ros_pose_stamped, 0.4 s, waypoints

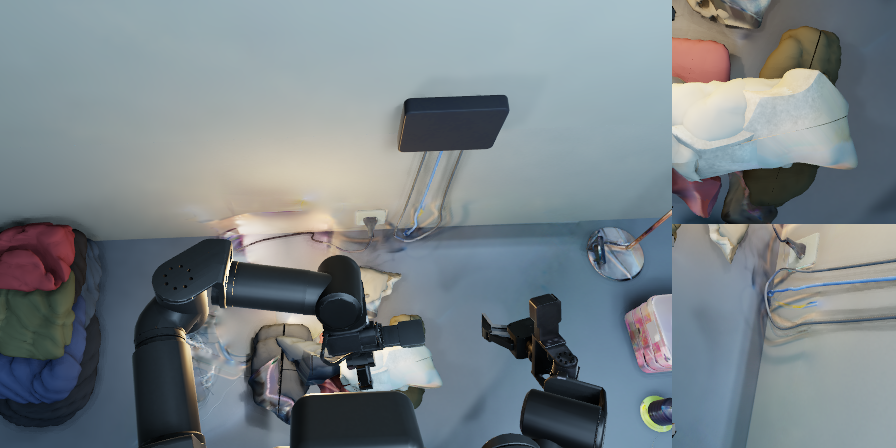R 350 -333 223, 77 21 -60, 26 -96 1, 107. L 265 -43 153, 2 -15 -99, -99 -11 0, 107. Camera 42 19 1328, 41 0 -91, 0 -100 0
right_pose: {position: {x: 0.3505, y: -0.3335, z: 0.2227}, orientation: {x: -0.887, y: -0.120, z: -0.442, w: 0.057}}
right_gripper: {position: 0.1066}
left_pose: {position: {x: 0.2651, y: -0.0430, z: 0.1525}, orientation: {x: 0.742, y: -0.666, z: 0.056, w: 0.051}}
left_gripper: {position: 0.1066}

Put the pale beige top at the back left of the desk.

left_pose: {position: {x: 0.2511, y: -0.0736, z: 0.1326}, orientation: {x: 0.770, y: -0.635, z: 0.052, w: 0.042}}
